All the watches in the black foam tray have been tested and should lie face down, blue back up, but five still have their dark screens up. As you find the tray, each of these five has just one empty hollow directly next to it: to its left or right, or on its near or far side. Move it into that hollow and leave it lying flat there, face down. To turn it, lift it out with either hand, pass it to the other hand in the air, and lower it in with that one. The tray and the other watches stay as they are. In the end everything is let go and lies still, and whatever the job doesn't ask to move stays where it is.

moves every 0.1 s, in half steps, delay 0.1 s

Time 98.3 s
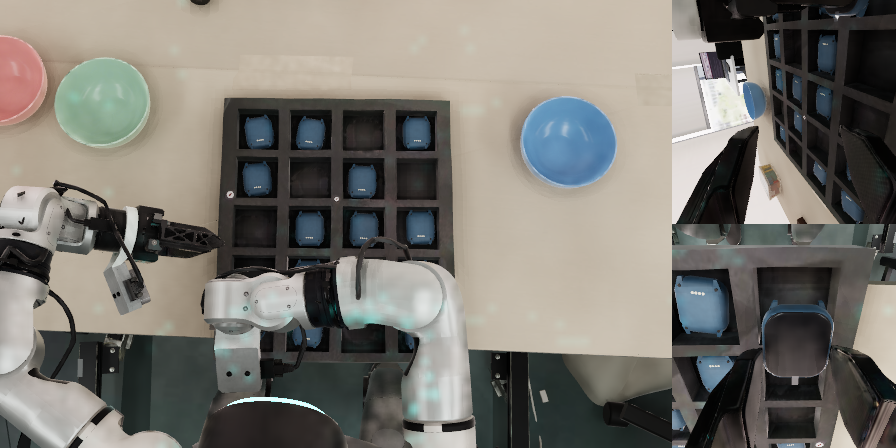C577 R476723271500600501400500502038e523667271 L467709292588548494453588506048e423671260

R516460510501500547490 Le501488499
R513468507503496548490 Le501486499
R510474510506494548490
R510476510506494548490 L500504494
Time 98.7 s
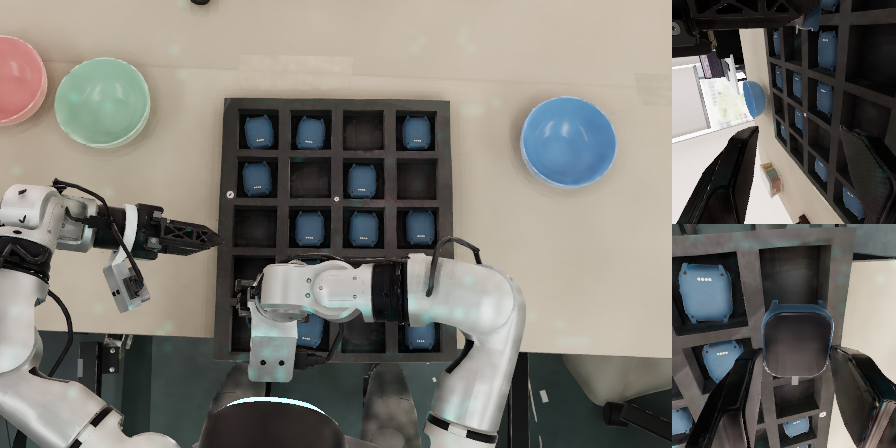C577 R480718274474597501404474506038e538667269 L467708292588548495452588507048e423670261

R511478511506494548490
R511476511506496548490
R511476511507496550490
R513476513508496548490
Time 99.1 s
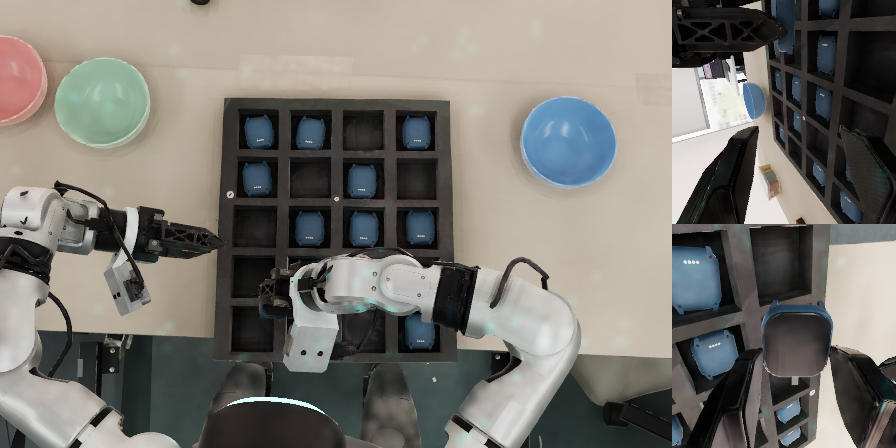C577 R484715278445583504417445507038e553672262 L467709292588548494453588506048e423670260

R513476513508496548490
R513476516507496550490
R516476518507498550490
R517476517506498548490
